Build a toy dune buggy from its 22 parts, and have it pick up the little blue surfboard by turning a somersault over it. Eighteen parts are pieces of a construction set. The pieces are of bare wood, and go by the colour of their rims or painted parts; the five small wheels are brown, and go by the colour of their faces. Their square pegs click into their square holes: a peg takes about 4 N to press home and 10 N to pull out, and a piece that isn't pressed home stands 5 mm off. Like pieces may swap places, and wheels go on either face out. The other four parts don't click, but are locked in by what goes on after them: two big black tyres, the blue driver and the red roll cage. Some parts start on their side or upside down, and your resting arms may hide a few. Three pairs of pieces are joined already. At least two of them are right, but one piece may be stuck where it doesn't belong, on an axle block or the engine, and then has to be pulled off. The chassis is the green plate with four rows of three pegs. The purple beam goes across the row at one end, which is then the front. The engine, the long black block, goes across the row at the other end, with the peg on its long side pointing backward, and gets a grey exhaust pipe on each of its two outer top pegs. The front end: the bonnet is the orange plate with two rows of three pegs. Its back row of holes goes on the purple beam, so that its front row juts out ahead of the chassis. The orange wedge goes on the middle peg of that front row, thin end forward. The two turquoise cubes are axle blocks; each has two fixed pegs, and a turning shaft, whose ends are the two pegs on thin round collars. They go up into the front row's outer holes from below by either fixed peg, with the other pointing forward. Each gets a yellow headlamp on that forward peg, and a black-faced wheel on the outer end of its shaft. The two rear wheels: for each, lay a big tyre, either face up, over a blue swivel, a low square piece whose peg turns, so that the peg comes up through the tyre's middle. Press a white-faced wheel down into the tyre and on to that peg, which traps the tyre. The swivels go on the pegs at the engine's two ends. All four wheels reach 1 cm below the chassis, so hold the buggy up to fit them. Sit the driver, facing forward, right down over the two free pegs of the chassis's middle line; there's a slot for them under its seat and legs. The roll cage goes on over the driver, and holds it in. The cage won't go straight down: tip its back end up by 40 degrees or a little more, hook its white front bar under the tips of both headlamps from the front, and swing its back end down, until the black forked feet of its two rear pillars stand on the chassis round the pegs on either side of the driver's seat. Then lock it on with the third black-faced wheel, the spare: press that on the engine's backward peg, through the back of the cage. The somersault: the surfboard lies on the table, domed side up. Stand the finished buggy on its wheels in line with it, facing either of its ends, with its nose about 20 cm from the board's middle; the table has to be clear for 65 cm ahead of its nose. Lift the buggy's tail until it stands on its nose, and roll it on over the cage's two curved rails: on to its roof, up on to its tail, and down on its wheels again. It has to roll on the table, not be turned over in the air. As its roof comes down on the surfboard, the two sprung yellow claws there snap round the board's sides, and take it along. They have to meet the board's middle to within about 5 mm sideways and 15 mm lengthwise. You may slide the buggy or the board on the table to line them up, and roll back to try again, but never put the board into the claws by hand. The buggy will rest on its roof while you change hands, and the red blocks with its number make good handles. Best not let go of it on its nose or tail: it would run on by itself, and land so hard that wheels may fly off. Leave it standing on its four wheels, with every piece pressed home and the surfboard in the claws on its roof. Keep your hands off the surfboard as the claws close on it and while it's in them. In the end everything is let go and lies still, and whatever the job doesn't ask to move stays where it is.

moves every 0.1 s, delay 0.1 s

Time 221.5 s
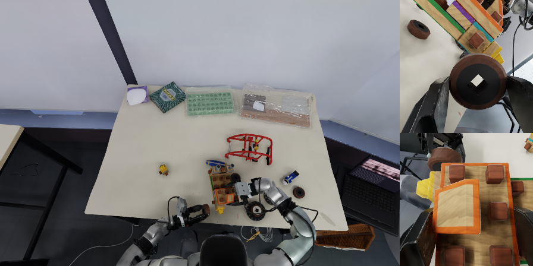C562 R529722293415550487483497599063e589688259 L510728280594506533529433431051e441707230

L502500498
L502500498
L502500498
L502499498
